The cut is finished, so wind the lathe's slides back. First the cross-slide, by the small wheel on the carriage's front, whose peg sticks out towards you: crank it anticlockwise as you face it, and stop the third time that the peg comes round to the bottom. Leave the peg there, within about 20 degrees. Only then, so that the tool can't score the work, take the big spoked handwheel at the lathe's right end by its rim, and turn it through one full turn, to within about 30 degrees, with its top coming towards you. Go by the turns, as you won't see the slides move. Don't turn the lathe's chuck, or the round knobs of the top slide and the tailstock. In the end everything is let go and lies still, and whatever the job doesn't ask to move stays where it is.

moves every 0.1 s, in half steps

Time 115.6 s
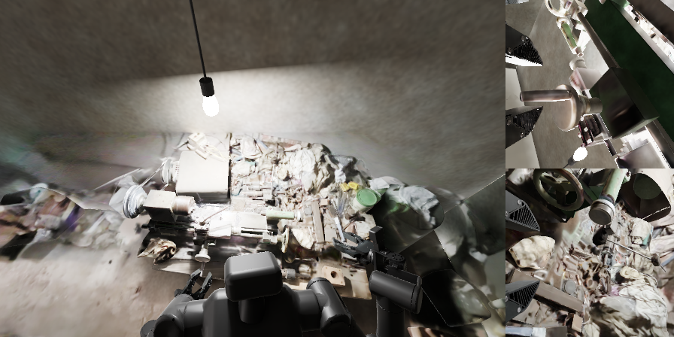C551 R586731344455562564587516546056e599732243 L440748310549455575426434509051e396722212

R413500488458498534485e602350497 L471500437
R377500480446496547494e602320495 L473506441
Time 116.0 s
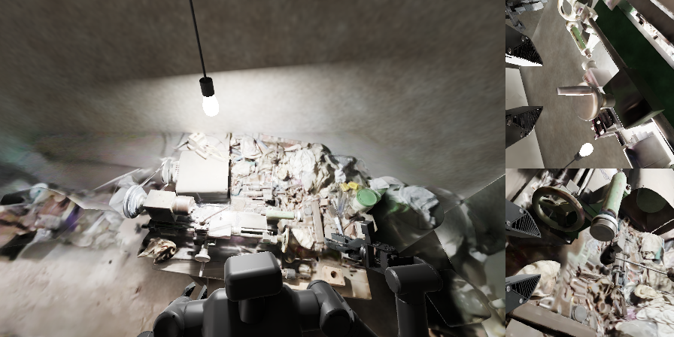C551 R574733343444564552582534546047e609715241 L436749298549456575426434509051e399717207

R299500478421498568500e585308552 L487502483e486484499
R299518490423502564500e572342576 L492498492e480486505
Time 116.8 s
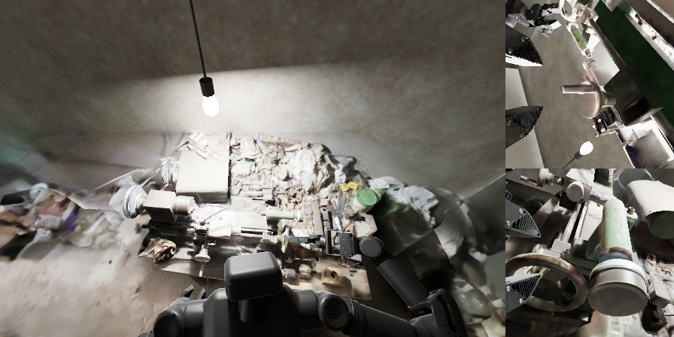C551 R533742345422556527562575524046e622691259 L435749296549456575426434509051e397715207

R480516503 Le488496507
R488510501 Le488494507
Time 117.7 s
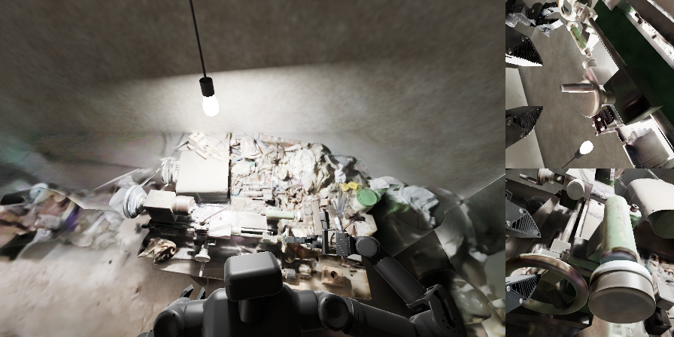C551 R531744345422556527562575524046e622691261 L435749296548456575426434509051e395714208

hold
R502500502500500500469
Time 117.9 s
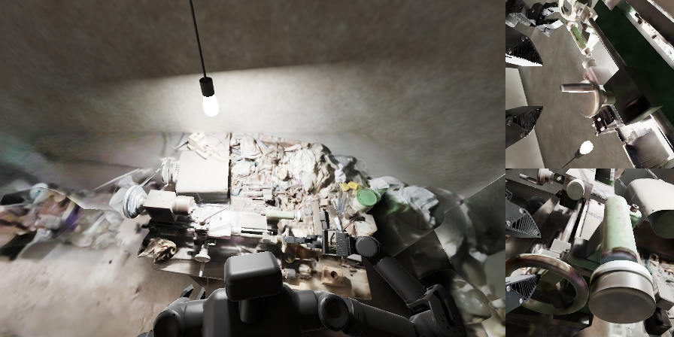C551 R531744345422556527562575524043e622691261 L435749296548456575426434509051e395714208

R502500502500500500469
R502500502500500500477
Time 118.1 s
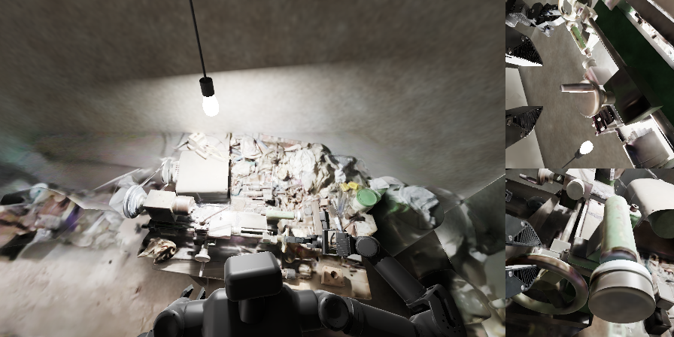C551 R531744345422556527562575524021e622691261 L435749296548456575426434509051e395714208

R502500502500500500492
R500502498508498500500
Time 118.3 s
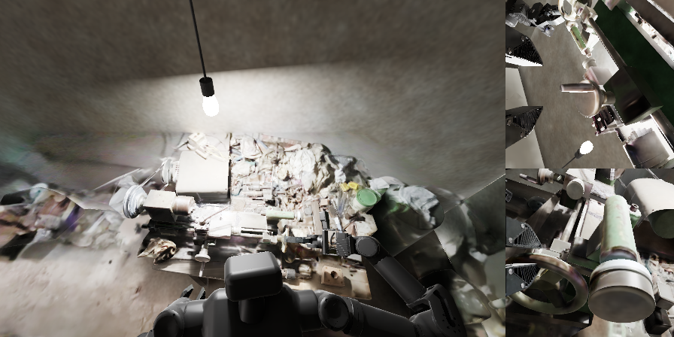C551 R531744345422556527562574525019e622691261 L435749296548456575426434509051e395714208

R500504492516496499500
R499510484530490496500
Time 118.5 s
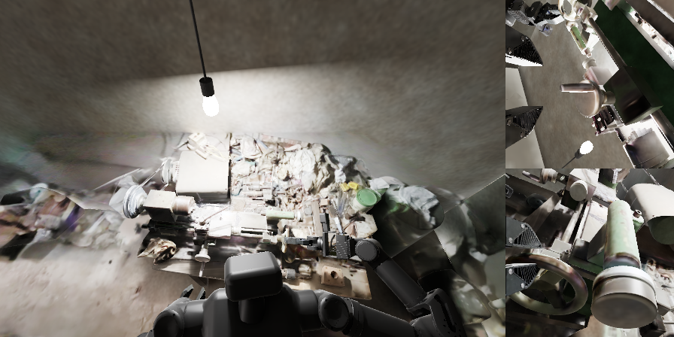C551 R531745344421554529561572533019e621693257 L435749296548456575426434509051e395714208

R497514478542486496507
R497520476548488494500
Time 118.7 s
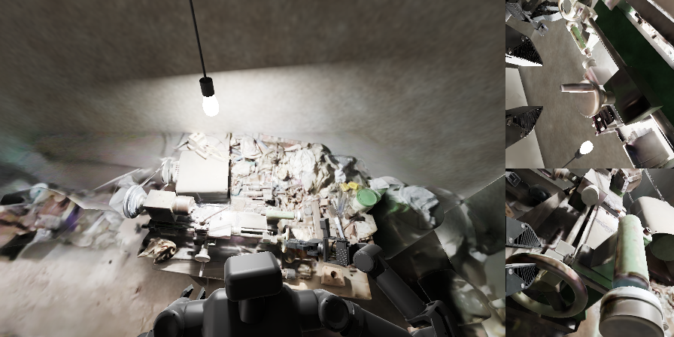C551 R530746342420550534560563548019e619696249 L435749296548456575426434509051e395714208

R497522476548490492500
R497524480548490492500
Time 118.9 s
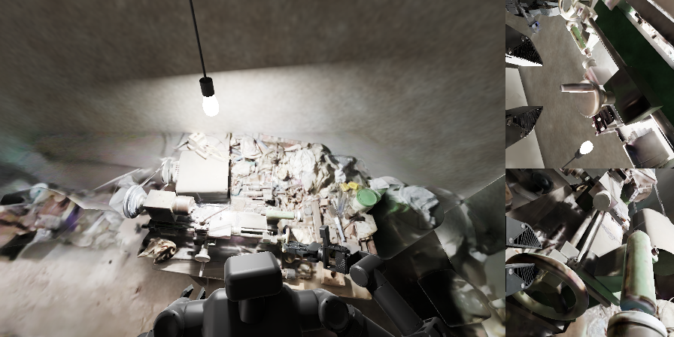C551 R530748340420546539560551562019e614701239 L435749296548456575426434509051e395714208

R497526484548492490500
R497530486547494488500
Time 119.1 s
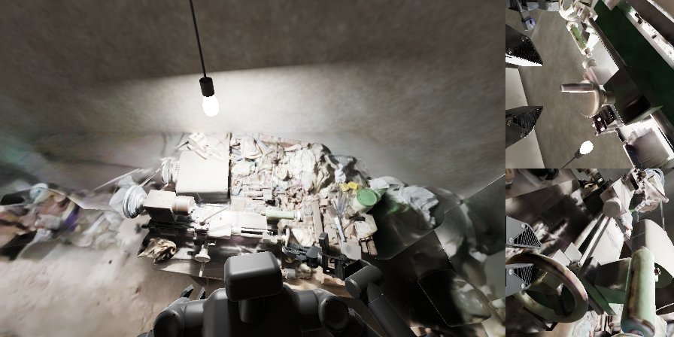C551 R530751339421542544559535573020e608704231 L435749296548456575426434509051e395714208

R497532488547494488500
R498534492545496484500
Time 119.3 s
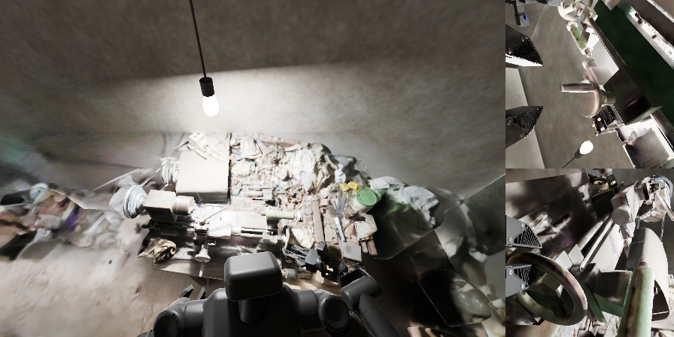C551 R529754338422538549558517580020e603705225 L435749296548456575426434509051e395714208

R500536496545496482500
R500534500545496480500
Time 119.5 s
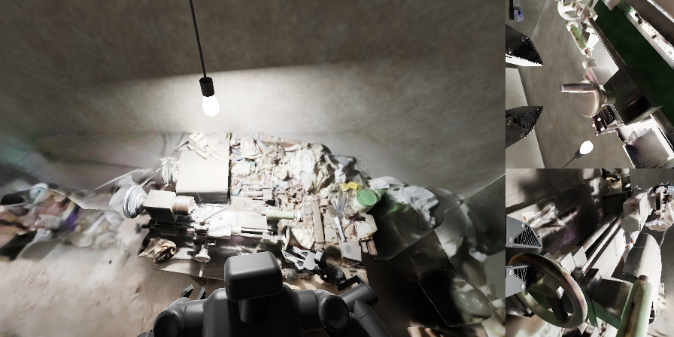C551 R529757337423535554557498582020e600707222 L435749296548456575426434509051e395714208

R500536502545496478500
R500534508545498476500e465544490
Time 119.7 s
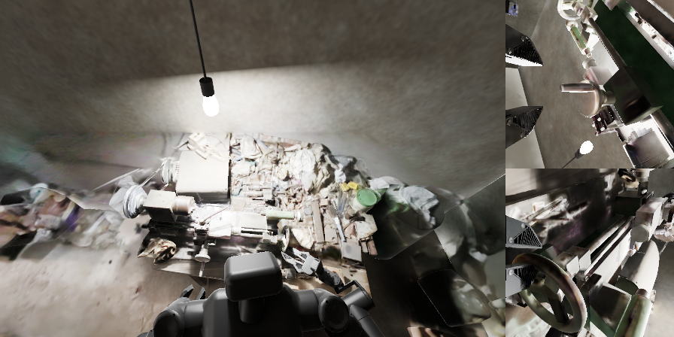C551 R529760338426532559554478581020e597711221 L435749296548456575426434509051e395714208

R501532512545498474500e464550494
R499528518547498470500
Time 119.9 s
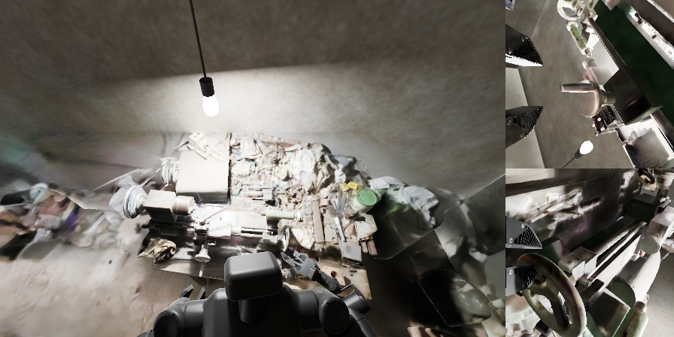C551 R529763339428530563550458576019e594715221 L435749296548456575426434509051e395714208

R499526520548498468500
R499524522548498466500
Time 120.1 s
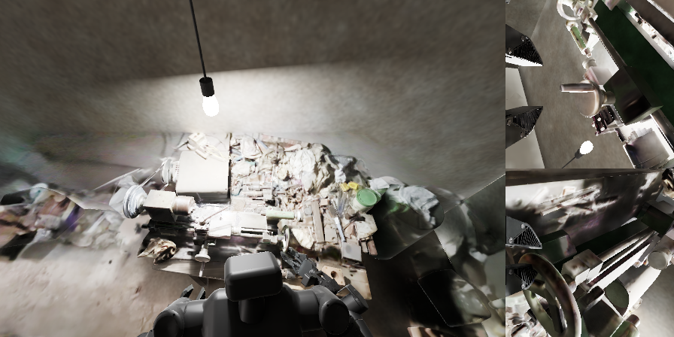C551 R529766341432527568542439567020e591720221 L435749296548456575426434509051e395714208

R499520524548500466500
R499514518537500474500
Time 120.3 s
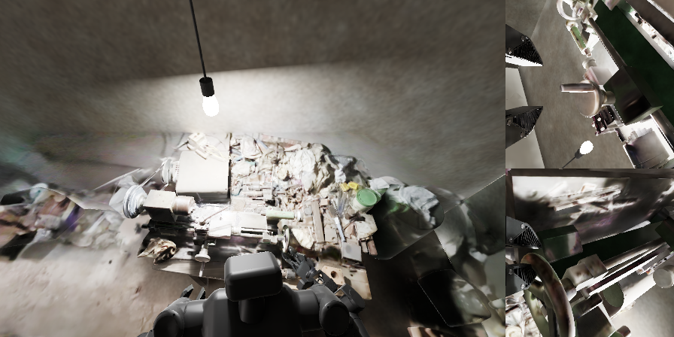C551 R530768343435523572534424555019e589723222 L435749296548456575426434509051e395714208

R499508514523500483500
R498504506512500491500
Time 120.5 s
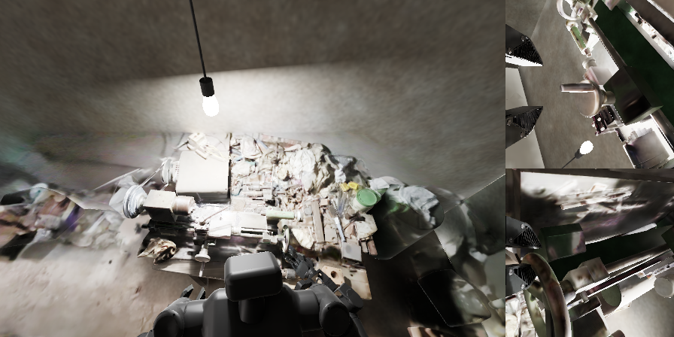C551 R530768345436522574530419550020e587725222 L435749296548456575426434509051e395714208

hold
hold
